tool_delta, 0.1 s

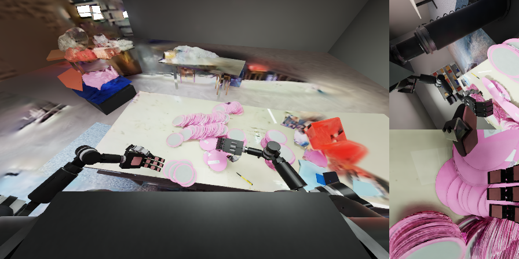R 269 840 449, -60 74 -31, -30 15 94, 71, tips -28 90 163, -15 162 187, -19 187 164, -16 207 137. L -278 691 317, 80 -6 60, -37 -83 41, 117, tips -31 -93 163, 54 -218 211, 49 -243 185, 45 -260 152. Base. Camera 932, 0 76 65, 100 0 0

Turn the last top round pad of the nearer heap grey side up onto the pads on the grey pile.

R501500499500500500499t499500500i500500500m500500500r500500500 L500500500500500500499t500500500i500500500m500500500r500500500 B500500500
